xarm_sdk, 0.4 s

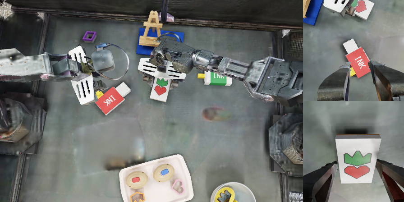R 167 -6 37, -14 -3 -99, -16 -99 5, 56. L 114 162 192, 17 -47 -86, -94 -34 0, 26. Camera -149 16 1015, 25 1 -97, 7 -100 1
right.set_servo_cartesian([166.5, -6.3, 37.0, 177.2, 7.6, -9.8])
right.set_gripper_position(730)
left.set_servo_cartesian([114.1, 161.5, 191.6, -180.0, -30.2, -70.1])
left.set_gripper_position(338)

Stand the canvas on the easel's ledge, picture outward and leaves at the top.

right.set_servo_cartesian([207.3, -12.6, 63.1, 174.8, -9.8, -8.0])
right.set_gripper_position(199)
left.set_servo_cartesian([114.2, 161.6, 191.5, -179.9, -30.2, -70.2])
left.set_gripper_position(343)
